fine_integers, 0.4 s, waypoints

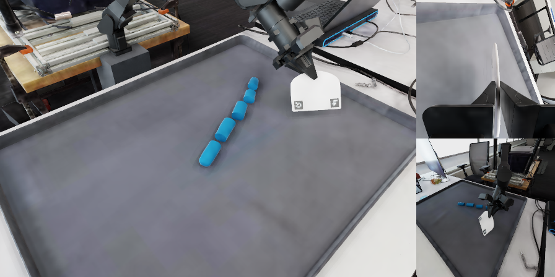R 577 211 94, 81 7 -58, 55 -44 71, 1. Camera 842 -363 466, -52 47 -71, 66 75 1
57720,21052,9373,20709,13446,11193,131

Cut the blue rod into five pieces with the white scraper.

59506,21463,6046,19812,13732,11187,0
